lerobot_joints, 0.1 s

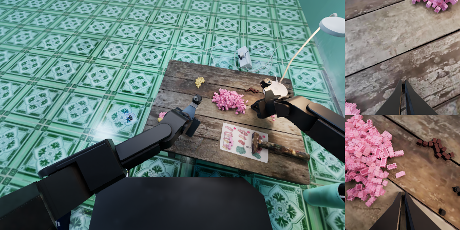R joints -20 45 41 -77 -50 3 37, 576 -322 16, 53 21 -82, 36 -93 -1, 5. L joints 23 -12 -63 87 26 22 -53, 504 -43 17, 45 -34 -82, -61 -80 0, 5. Torso joints 273. Base. Camera 217 24 570, 50 1 -87, 0 -100 0
{"right_j1.pos": -20.5, "right_j2.pos": 45.0, "right_j3.pos": 41.4, "right_j4.pos": -77.1, "right_j5.pos": -49.5, "right_j6.pos": 3.0, "right_j7.pos": 36.6, "right_grip.pos": 5, "left_j1.pos": 22.7, "left_j2.pos": -11.7, "left_j3.pos": -62.8, "left_j4.pos": 87.1, "left_j5.pos": 26.4, "left_j6.pos": 22.0, "left_j7.pos": -53.3, "left_grip.pos": 5, "t1.pos": 272.6, "forward.pos": 0.0, "left.pos": 0.0, "turn_left.pos": 0.0}

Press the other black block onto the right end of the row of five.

{"right_j1.pos": -20.5, "right_j2.pos": 45.0, "right_j3.pos": 41.4, "right_j4.pos": -77.1, "right_j5.pos": -49.5, "right_j6.pos": 2.9, "right_j7.pos": 36.6, "right_grip.pos": 1, "left_j1.pos": 22.8, "left_j2.pos": -11.7, "left_j3.pos": -62.8, "left_j4.pos": 88.3, "left_j5.pos": 26.4, "left_j6.pos": 22.4, "left_j7.pos": -54.6, "left_grip.pos": 1, "t1.pos": 272.6, "forward.pos": 0.0, "left.pos": 0.0, "turn_left.pos": 0.0}
